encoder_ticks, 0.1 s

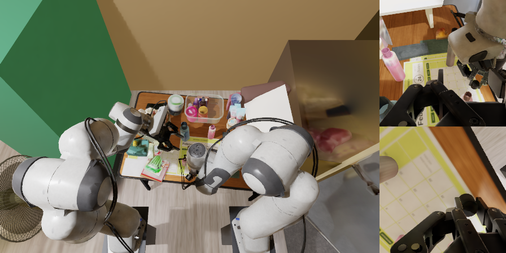R joints 20 9 23 -161 -22 169 13, 244 -33 20, 0 0 -100, -76 65 0, 25. L joints -15 -8 4 -150 -65 114 -43, 337 43 220, -23 -81 -54, -96 27 0, 63. Camera -92 5 1207, 47 -1 -88, -1 -100 1
2277,2148,2304,219,1799,3966,2193,25,1882,1959,2094,340,1304,3341,1559,63

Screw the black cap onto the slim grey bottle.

2246,2106,2354,208,1880,3939,2133,0,1882,1959,2094,340,1304,3342,1559,63
